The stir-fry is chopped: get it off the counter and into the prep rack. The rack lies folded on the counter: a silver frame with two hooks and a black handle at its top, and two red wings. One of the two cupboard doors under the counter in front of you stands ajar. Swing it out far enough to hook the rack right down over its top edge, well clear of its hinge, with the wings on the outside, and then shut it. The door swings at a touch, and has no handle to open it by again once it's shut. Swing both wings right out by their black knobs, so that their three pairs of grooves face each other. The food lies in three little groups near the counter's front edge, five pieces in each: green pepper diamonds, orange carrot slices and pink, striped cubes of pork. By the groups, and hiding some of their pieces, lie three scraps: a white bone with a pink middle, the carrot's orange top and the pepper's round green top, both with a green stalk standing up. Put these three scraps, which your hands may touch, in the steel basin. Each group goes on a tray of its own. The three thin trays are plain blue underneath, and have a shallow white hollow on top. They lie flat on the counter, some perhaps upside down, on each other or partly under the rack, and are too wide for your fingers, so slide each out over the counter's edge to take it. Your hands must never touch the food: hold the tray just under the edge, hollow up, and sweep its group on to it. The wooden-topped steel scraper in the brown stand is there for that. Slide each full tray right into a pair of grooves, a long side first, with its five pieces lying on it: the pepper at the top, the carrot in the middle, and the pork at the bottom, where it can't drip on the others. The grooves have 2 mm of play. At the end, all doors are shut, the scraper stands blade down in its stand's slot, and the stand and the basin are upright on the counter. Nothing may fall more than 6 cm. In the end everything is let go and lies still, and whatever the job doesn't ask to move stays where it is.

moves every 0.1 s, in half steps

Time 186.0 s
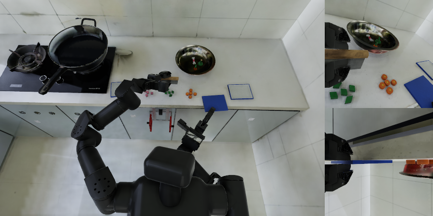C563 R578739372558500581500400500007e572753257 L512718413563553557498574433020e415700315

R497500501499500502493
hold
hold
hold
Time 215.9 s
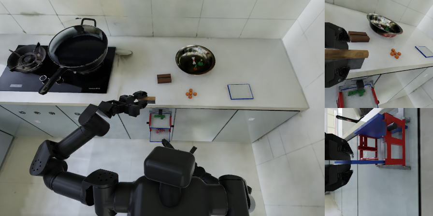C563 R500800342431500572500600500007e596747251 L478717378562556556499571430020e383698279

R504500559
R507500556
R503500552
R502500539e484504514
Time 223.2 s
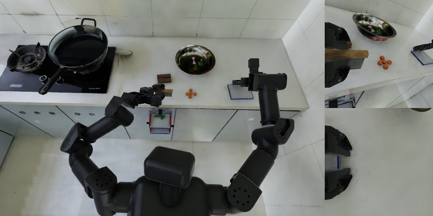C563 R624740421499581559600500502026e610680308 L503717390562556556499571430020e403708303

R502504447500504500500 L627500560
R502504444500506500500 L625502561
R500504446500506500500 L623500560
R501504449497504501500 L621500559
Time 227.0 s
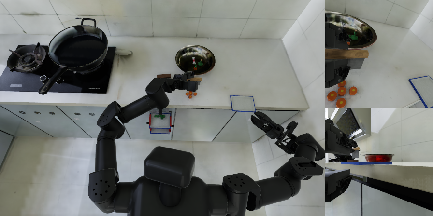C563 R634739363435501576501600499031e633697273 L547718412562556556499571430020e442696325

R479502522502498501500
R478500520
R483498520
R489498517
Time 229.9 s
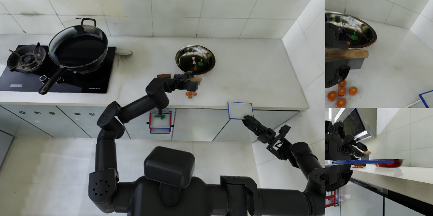C563 R617732354434499575501600502007e639677253 L547718412562556556499571430020e442696325

R359522462496494502493
R364522470
R364522472
R368520474
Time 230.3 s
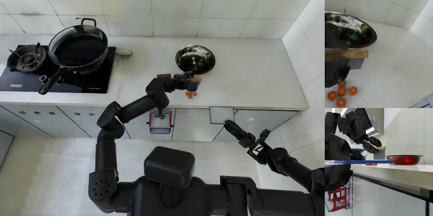C563 R587737348433500574501600501007e639671250 L547718412562556556499571430020e442696325

R367520476
R366520478498496503493
R366518485
R374516495
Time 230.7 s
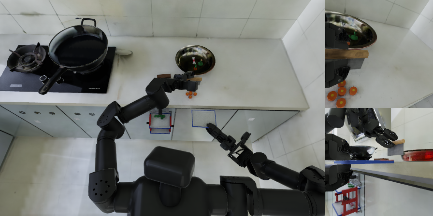C563 R562741346432500573501600500007e639677252 L547718412562556556499571430020e442696325

R398508512
R422502527
R458498537
R480494537
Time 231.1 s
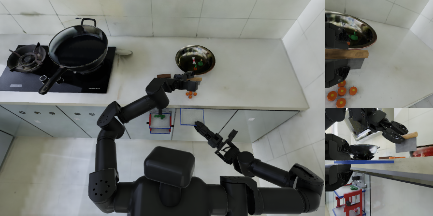C563 R548743351431500573499600499007e639688255 L547718412562556556499571430020e442696325

R498498522
R501496510
hold
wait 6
L499514497
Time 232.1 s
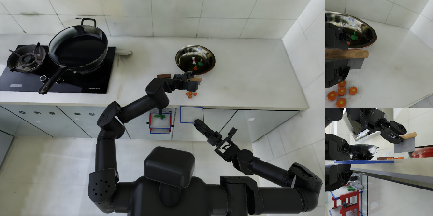C563 R548742353432500573500600500007e638690255 L547718412562556556499572430020e442697325

L499530497
L500544496499498502490
L500546496
L501528475
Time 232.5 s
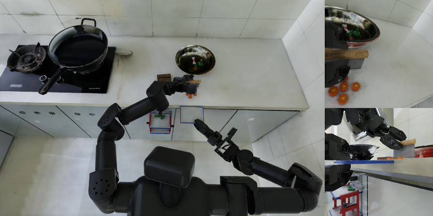C563 R548742353432500573500600500007e638690255 L546724411561556556499571430020e442699324

L503512453
L503502443
L500502443e477504495
L498504442e479502496
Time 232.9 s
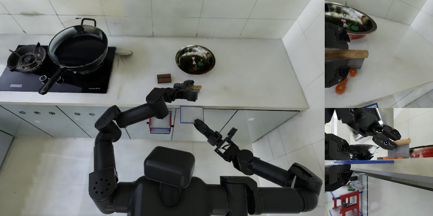C563 R548742353432500573500600500007e638690255 L546725401561556556499571430020e438702323

L499504441
L501500442
L501504442
L500504443
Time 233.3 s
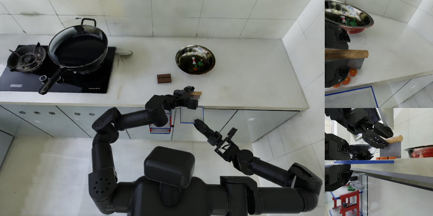C563 R548742353432500573500600500007e638690255 L546725391561556557499572430020e435703322

L500504446
L501504456
L500504462
L499504467
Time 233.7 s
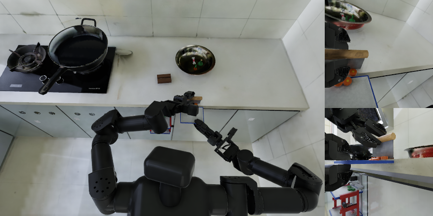C563 R548742353432500573500600500007e638690255 L546725382561556556499572430020e434704321

L499504467
L500508469
L501512472
L500512474
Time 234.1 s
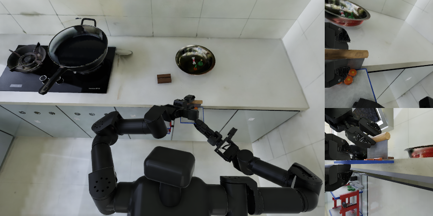C563 R548742353432500573500600500007e638690255 L546726377561556556499571430020e433706320

L500510474
L500486488
L501462503
L503442511
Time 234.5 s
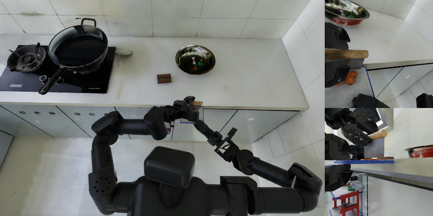C563 R548742353432500573500600500007e638690255 L545724374561557556498571429020e434705320

L503440514
L503464507
L501484503
hold
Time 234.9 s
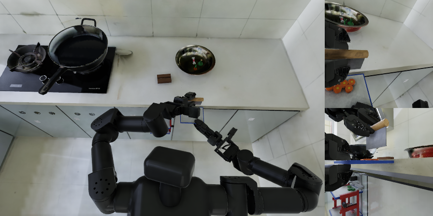C563 R548742353432500573500600500007e638690255 L545717376561556556499571430020e434701322

hold
R497504486 L489494514
R494506472 L478492528499498502490
R477524457498498499493 L458484556501494503490
R463538453 L449480567501494503490
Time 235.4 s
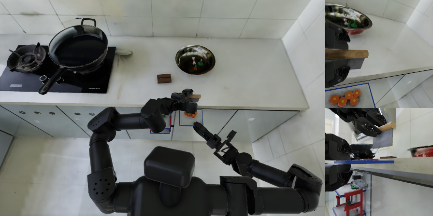C563 R545744348431500573501600501007e638691255 L540716382559557556499571429020e431698322

R447552446497496501493 L431478589501492503490
R438560440 L423480598501492503490
R436566437 L417486606501490503490
R434566436496498502493 L417494606501490503490
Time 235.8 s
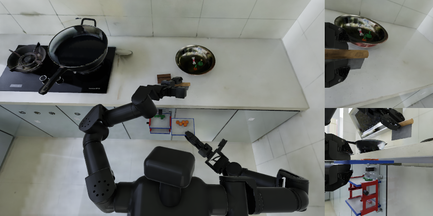C563 R535754338430500571501600501007e636701254 L528713399556559559500571429020e424694321

R436566437 L416504605500490504490
R439568439497498501493 L417512604501492506490
R436570444497496501493 L427518591501492506490
R434574454 L435520578500492504490
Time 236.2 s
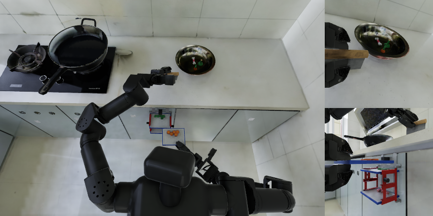C563 R520767326428499569500600501007e628717252 L510715421550560562502571430020e422692320

R432576477498498499493 L452514558
R429578493498496499493 L467510545
R434572515 L486506522
R439564530 L496502507
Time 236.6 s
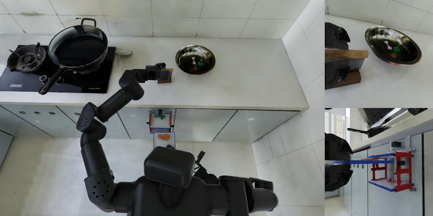C563 R507780325427500568500600500007e618731253 L504717428549561563503571429020e423691321

R456548529500498500493 L506500499
R469536523 L506500499
R487520513 L506500499
R493506503 L503500499
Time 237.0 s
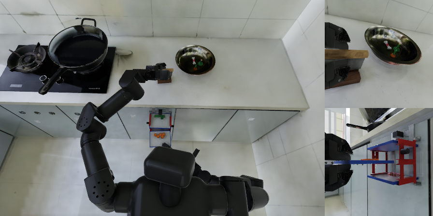C563 R501787331426500568500600500007e610737256 L504717428549561563503571429020e423691321

hold
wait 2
R499500502
R500500507501498498493
R500500514
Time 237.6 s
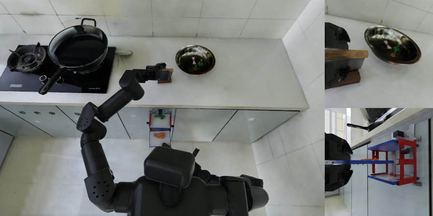C563 R500787331426500567500600500007e610737256 L504717428549561563503571429020e423691321

R502500520
R506500518
R506498513
R509500508
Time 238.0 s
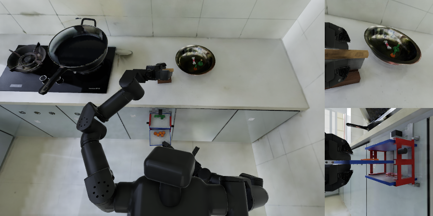C563 R501787333426500567500600500007e610737258 L505717428549561563503571430020e423691321

R510500506
R509500512
R504500517
R500498526500504500493
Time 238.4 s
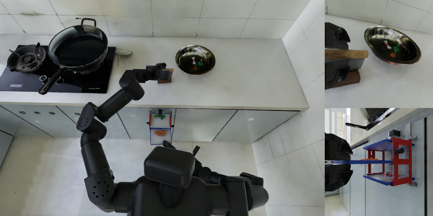C563 R502788335426500567500600500007e610737258 L505717428549561563503571430020e423691321

R495498530500508500493
R491498544500510500493
R491500553500512500493
R495498561500508500493
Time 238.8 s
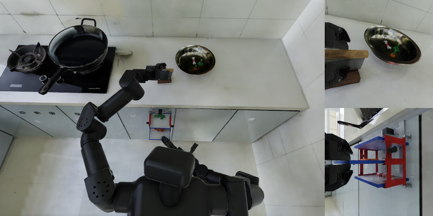C563 R500788343430500571500600500007e606740261 L505717428549561563503571430020e423691321

R503498560
R506498558
R505498553
R502498542
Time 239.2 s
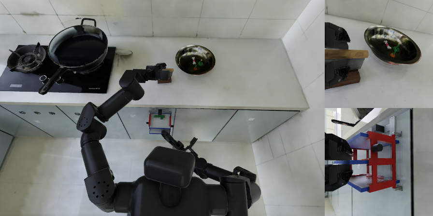C563 R500787353430500572500600499007e604740265 L505717428549561563503571430020e423691321

R503498533
R502500523
R503500518
R503500511
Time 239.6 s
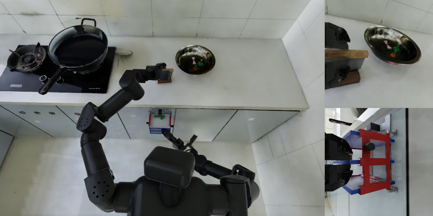C563 R500787357430500572500600500007e602741267 L505717428549561563503571430020e423691321

R503498507
hold
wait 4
R501500503502500501514 L500502500
R501500503502500501514 L500506500
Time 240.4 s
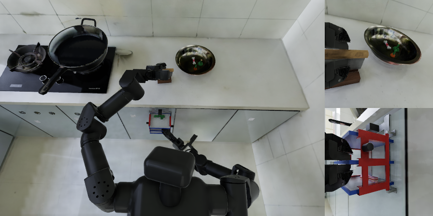C563 R500787358430500572500600500011e602741267 L505717428549560563503571430020e423691321

R502500501501500498512 L500510500
R501502498499500497506 L497516501
R503502492 L497520501498500499490
R506502487 L496520500
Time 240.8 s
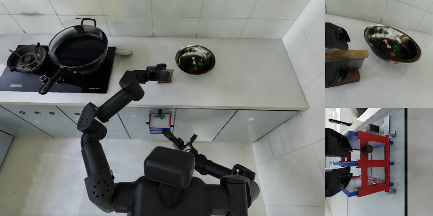C563 R500787358430500572500600500020e603740267 L505719428549560563502571430020e423692321

R513504471 L496518500
R519506458 L496518500499500497490
R525506445 L496512500
R526504439 L494508501
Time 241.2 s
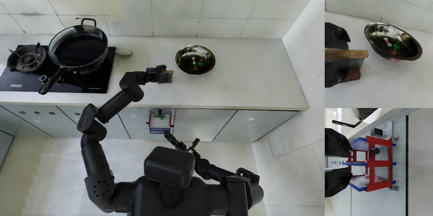C563 R504787350431500572501600501020e607739262 L505722428550560562503571429020e422693320

R531506442499500502512 L494502501
R532506452499500502512 L496502500
R531508461498500499510
R524504468
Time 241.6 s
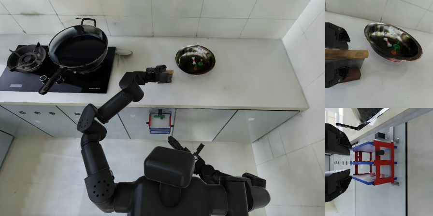C563 R510787342431500572500600501031e612736257 L505722428550560562503571430020e422693320

R514502481 L496502502
R511502486500500500508 L496502502
R512502484500500500507
R513504482498500499506
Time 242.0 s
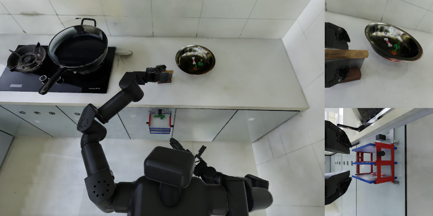C563 R513787339431500572500600500037e614734255 L505722428550560562503571429020e422693320

R511504486
R512502489
R512504489
R510504487
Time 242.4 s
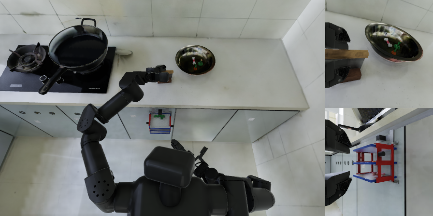C563 R515787337430500572500600500039e615733254 L504722428550560562503571429020e422693320

R507504488
R504502493
R502502497
R502502497
R502504497
R502504497
R502504497
R502504497
R502504497
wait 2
L497508498500500493490
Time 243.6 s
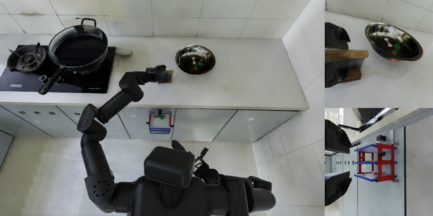C563 R516787336431500572500600500039e616733254 L504722428551559562504571429020e422694320

L494518499500500488490
L494518499500498493517
L499508497499500497517
L504500498500500500514
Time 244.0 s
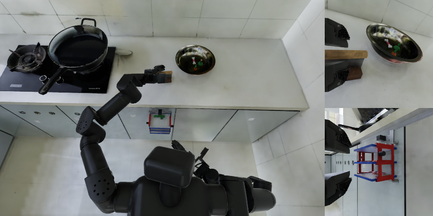C563 R516787336431500572500600500039e616733254 L503724428553557563508571430032e420696319

L501502498500500500506
L501504498
L502504497
L502502497
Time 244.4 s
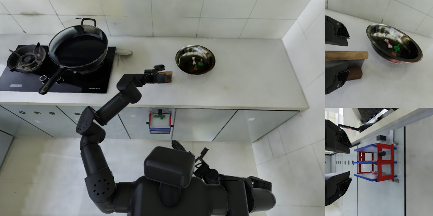C563 R516787336431500572500600500039e616733254 L503724428553557563508571430035e420696319

hold
hold
hold
L488490485
L476478471
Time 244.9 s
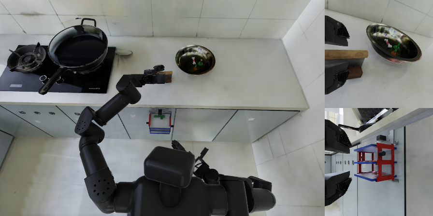C563 R516787335431500572500600500039e616733254 L502722426553557563508571430035e418696318

L466462460500500500505
L465454455500500500505
L456434447
L448414440
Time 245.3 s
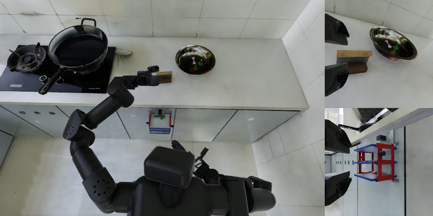C563 R516787335431500572500600500039e616733254 L494713416553557563508570429040e408693313

L453416447
L464432456
L481466477
L494486494
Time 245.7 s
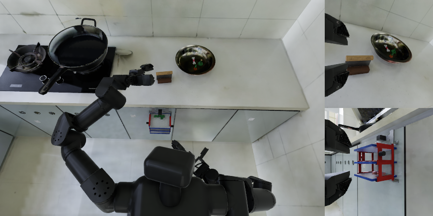C563 R516787335431500572500600500039e616733254 L487702410553557563508571430040e401689308

hold
hold
hold
hold
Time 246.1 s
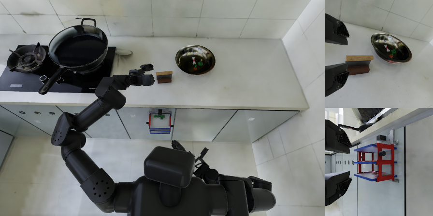C563 R516787335431500572500600500039e616733254 L487702409553557563508571430040e401689308

hold
hold
hold
hold
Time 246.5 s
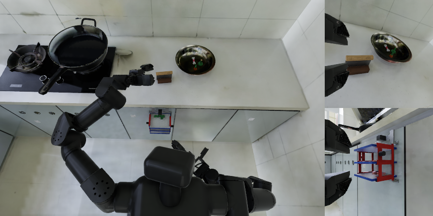C563 R516787335431500572500600500039e616733254 L488702409553557563508571430040e401689308

hold
hold
hold
hold
